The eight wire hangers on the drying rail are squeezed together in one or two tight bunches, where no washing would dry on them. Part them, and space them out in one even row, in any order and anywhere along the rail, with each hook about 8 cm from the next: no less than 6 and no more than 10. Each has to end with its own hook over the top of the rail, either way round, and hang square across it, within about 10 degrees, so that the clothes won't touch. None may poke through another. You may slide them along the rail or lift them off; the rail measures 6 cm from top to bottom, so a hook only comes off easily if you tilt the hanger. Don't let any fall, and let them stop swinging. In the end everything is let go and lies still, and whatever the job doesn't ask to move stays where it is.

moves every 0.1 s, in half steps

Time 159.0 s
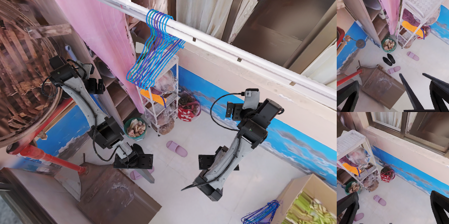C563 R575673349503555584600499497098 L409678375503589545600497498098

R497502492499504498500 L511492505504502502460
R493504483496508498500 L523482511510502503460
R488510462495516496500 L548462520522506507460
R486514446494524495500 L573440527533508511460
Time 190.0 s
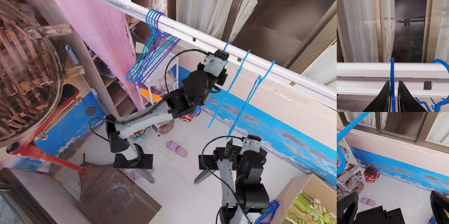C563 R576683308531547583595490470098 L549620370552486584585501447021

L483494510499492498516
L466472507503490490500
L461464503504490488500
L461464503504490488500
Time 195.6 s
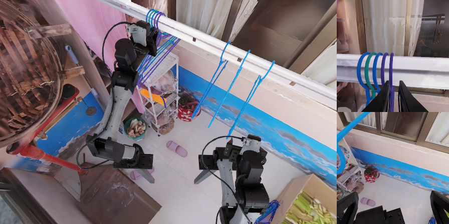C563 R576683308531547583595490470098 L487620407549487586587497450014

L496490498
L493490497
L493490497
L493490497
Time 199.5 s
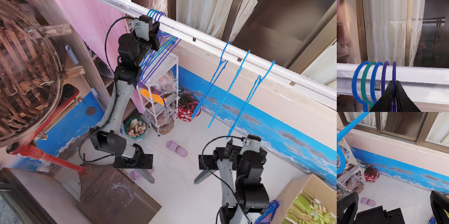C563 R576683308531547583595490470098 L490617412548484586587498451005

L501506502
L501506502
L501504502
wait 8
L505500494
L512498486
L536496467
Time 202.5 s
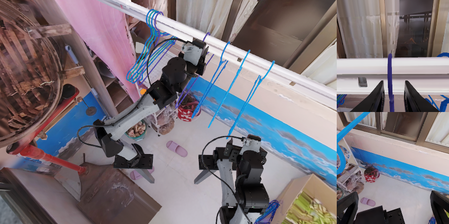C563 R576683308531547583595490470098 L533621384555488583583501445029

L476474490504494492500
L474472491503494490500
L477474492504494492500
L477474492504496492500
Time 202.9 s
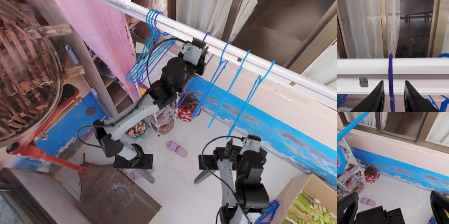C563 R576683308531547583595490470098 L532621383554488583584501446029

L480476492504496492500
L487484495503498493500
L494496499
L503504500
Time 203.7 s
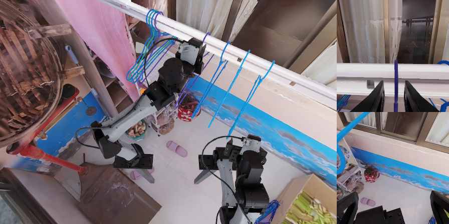C563 R576683308531547583595490470098 L530618382552484584585499447029

hold
hold
hold
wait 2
L496502491498500501514
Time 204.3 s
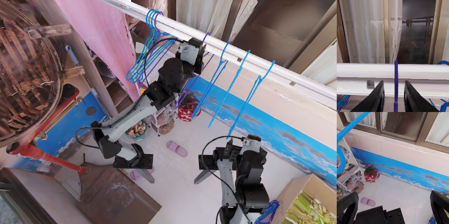C563 R576683308531547583595490470098 L530618382552484584585499447033

L490502483498500501514
L472502478500500500507
L451500479
L418492495500498500471
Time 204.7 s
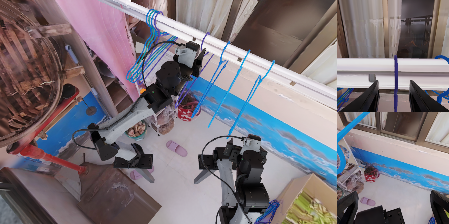C563 R576683308531547583595490470098 L526619380553485584585499447035

L394490514500496500471
L371494540502498499486
L368498552
L376506564498508501500
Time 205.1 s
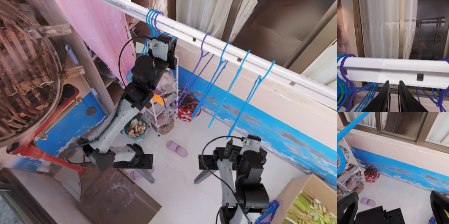C563 R576683308531547583595490470098 L501617390544483588589498455014

L390508566497512502500
L420512564497516502500
L444512567497518502500
L480508558497520502500
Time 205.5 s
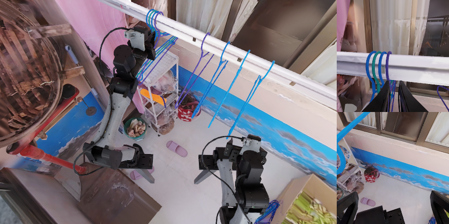C563 R576683308531547583595490470098 L484620404543486589590497456014

L497494544501516502500
L507476517507514500500
L505468507507508500500
L502470499506506498500
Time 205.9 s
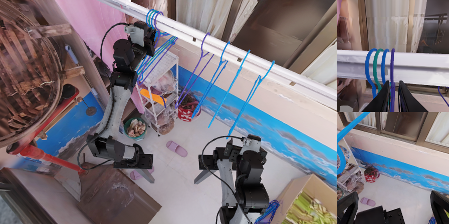C563 R576683308531547583595490470098 L485621409548487587587497451014

L498474497504504499500
L495480496
L493480497
L493480497
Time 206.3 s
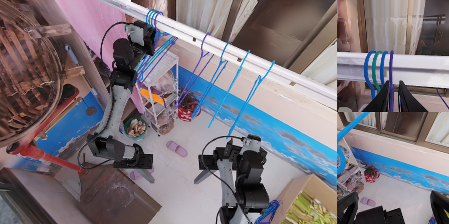C563 R576683308531547583595490470098 L485620409549486586587497450014

L493482497
L496486498
L499494498
hold
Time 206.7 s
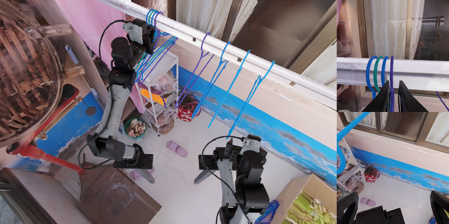C563 R576683308531547583595490470098 L484618408549485586586498450014

hold
hold
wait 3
L503500510
L508502519
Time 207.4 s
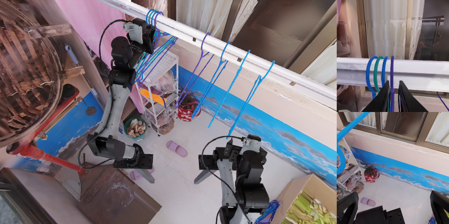C563 R576683308531547583595490470098 L484618409549485586586497450014

L508504519
L509502516
L511496512
L513492511
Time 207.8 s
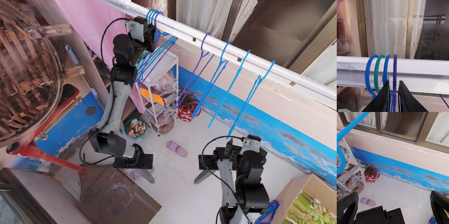C563 R576683308531547583595490470098 L485620412549487586586497450014

L509494509
L512494506
L515494507
L515492504
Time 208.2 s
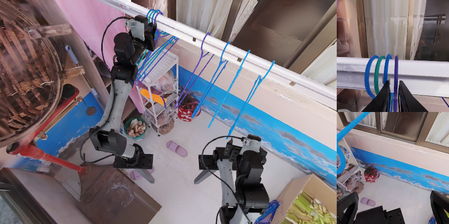C563 R576683308531547583595490470098 L486619414549487586587497450014

L514494502
L514498502
L514498502
L514500502
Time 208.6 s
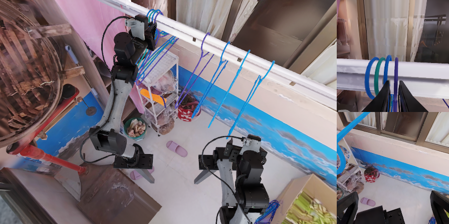C563 R576683308531547583595490470098 L486619414549486586587497451014

L514500502
L511502502
L510504503
L507506503500500500486
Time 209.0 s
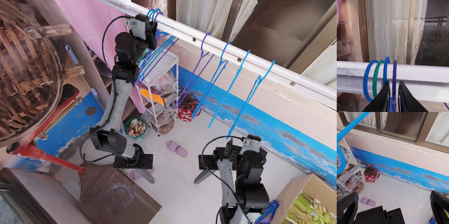C563 R576683308531547583595490470098 L486618414548485586587497451014

L507506503500500500486
L506508501498502501495
L500510503497500502495
L498510501498500501495
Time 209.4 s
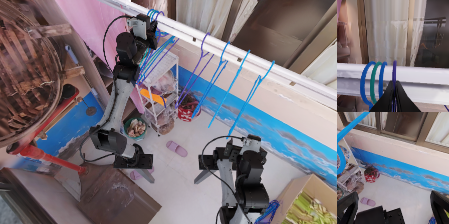C563 R576683308531547583595490470098 L487617414548483586587497451005

L498510501
L498510501
L498510501
L498510501
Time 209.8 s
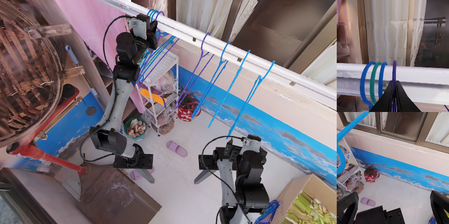C563 R576683308531547583595490470098 L487617414548483586587497451005

L498510501
L500510503
L500510503
L500508503
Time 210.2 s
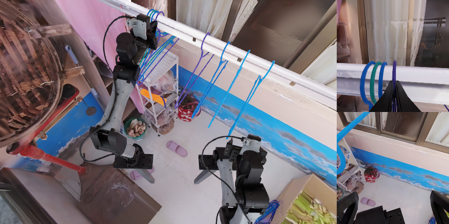C563 R576683308531547583595490470098 L487617414548483586587497451005

L500508503
L500508503
L500508503
L500506503
L501506504
L502506503
L507504495
L512500489
L532496472
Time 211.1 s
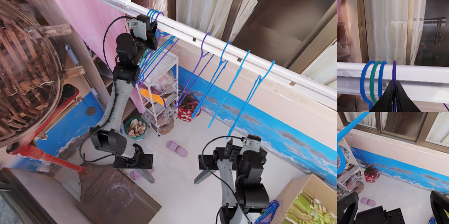C563 R576683308531547583595490470098 L488618413548483586587497451005

L552490456
L581488438500502500496
L592490430
L587494433503500500496
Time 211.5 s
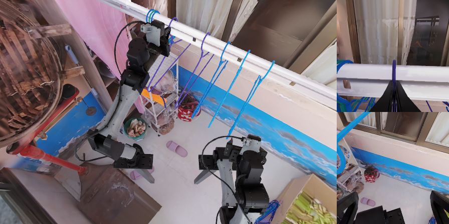C563 R576683308531547583595490470098 L503618402553485584584498446005

L575496439502498499496
L550498457502496499496
L536498467
L519496482
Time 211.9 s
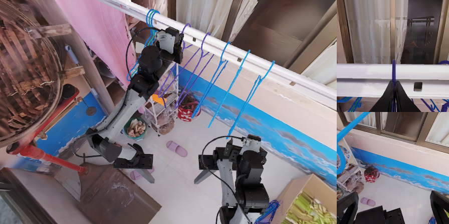C563 R576683308531547583595490470098 L513618395554485582583498445005

L509496489500496500496
L499496496500496500526
L496496498499498498526
L495488496502498496516
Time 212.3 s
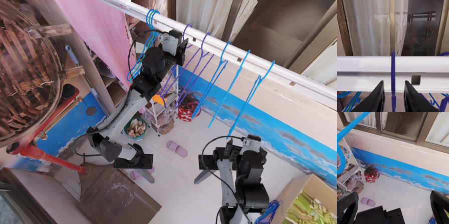C563 R576683308531547583595490470098 L515622396554489583584499445029

L490468490507498493500
L488460486509498491500
L488460486509498491500
L488460486509498491500
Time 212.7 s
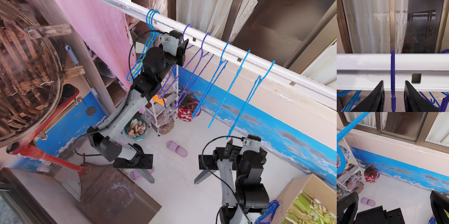C563 R576683308531547583595490470098 L515623396554490583584499445029

L488460486509498491500
L488462486507498493500
L489466488507498493500
L489468488507498493500
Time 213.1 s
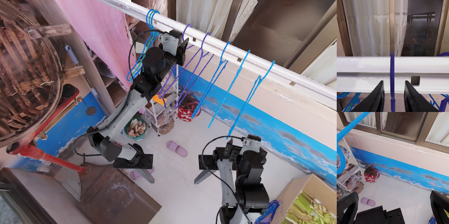C563 R576683308531547583595490470098 L515621395554488583584499445029

L490472490505498494500
L493482493
L496492498
hold
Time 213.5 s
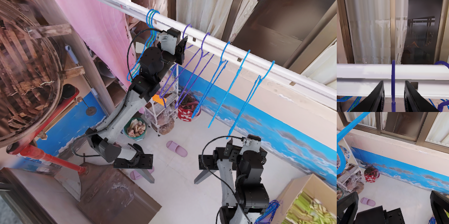C563 R576683308531547583595490470098 L514618394554484583584499446029

hold
hold
hold
hold
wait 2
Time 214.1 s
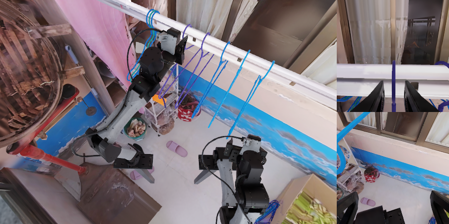C563 R576683308531547583595490470098 L514618394553484583584499446029

hold
hold
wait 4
L494502492498500501514
L490502483498500501514
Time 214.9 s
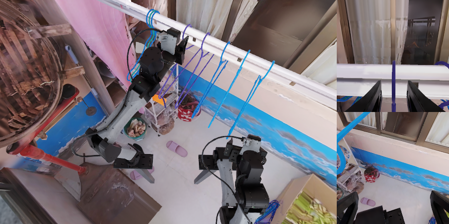C563 R576683308531547583595490470098 L514617394553484583584498446039

L473502475498500501507
L456504472
L425512492498498501471
L404520514497496502471
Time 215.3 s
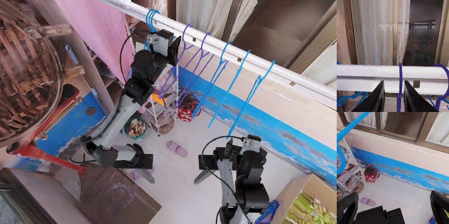C563 R576683308531547583595490470098 L504614391551481584585498448021

L388528543493496505486
L384530558492502506500
L408532568492506506500
L437532570492512506500
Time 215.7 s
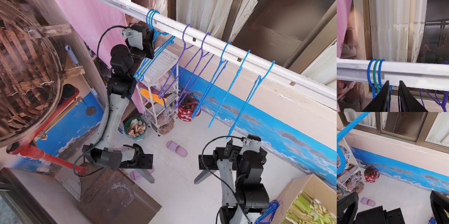C563 R576683308531547583595490470098 L483616401544482588589498455014

L478528565492514503500
L495514552497512502500
L507498527500510500500
L503492515503506500500
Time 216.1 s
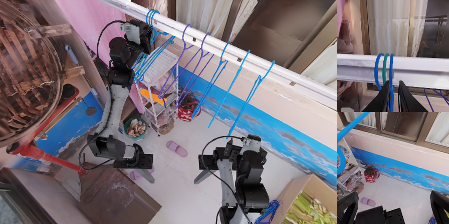C563 R576683308531547583595490470098 L481619410548485587587497451014

L500492507
L496496505
L496498505
L496498505
L496498505
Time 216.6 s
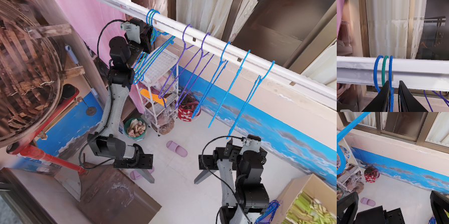C563 R576683308531547583595490470098 L482618410548484586587497451014

L495498503
L495500503
L497500502
hold
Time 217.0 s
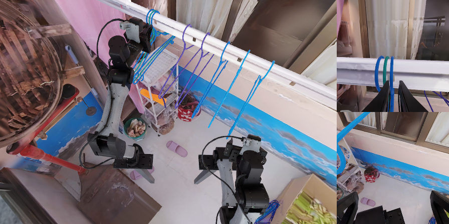C563 R576683308531547583595490470098 L481618410549484586587498450014

hold
hold
hold
L504502509
L507504517
